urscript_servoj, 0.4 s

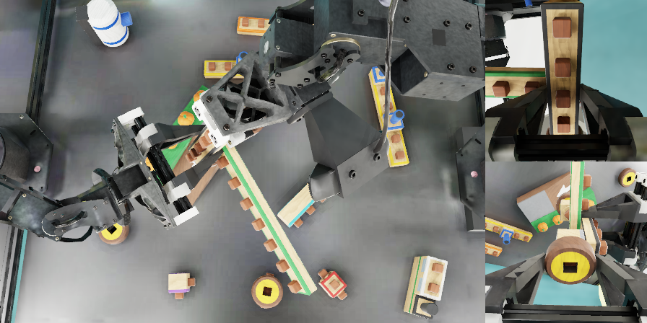R joints -1 7 -20 0 82 -125, 5 -1 319, 1 34 -94, -57 77 28, 51. L joints -26 -5 40 90 56 73, -7 53 238, 55 -77 -32, 84 51 20, 30. Camera -167 -22 774, 25 5 -97, 3 -100 -4
servoj([-0.0228, 0.1274, -0.3441, -0.0023, 1.4351, -2.1888]) # right
rq_move(42) # right
servoj([-0.4538, -0.0949, 0.6961, 1.5683, 0.9690, 1.2676]) # left
rq_move(128) # left

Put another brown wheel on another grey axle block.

servoj([-0.0244, 0.0976, -0.3368, -0.0008, 1.4315, -2.1902]) # right
rq_move(216) # right
servoj([-0.4553, -0.0963, 0.6882, 1.5487, 0.9695, 1.2805]) # left
rq_move(255) # left
